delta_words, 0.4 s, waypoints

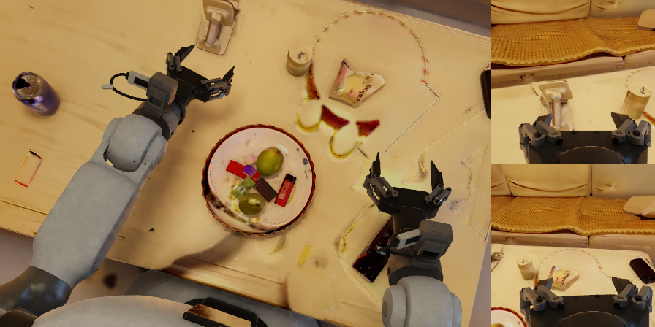R 267 1008 192, 12 55 83, 99 2 -16, 90. L -62 1136 419, 41 57 71, 88 -3 -48, 90. Camera 1266, 0 98 18, 100 0 0

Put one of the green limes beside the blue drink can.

L right 20 down 4 near 39 tipnear 8 cw 2 tipleft 6 close 8
